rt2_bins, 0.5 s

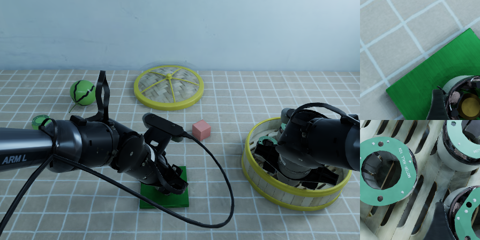R 369 -214 52, 41 -27 -87, -53 -85 1, 46. L 364 47 41, 39 -27 -88, -57 -82 0, 46. Camera 11 20 514, 75 -1 -67, -1 -100 1

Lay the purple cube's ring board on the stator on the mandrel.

0 128 128 129 128 127 127 99 128 128 127 128 128 128 106
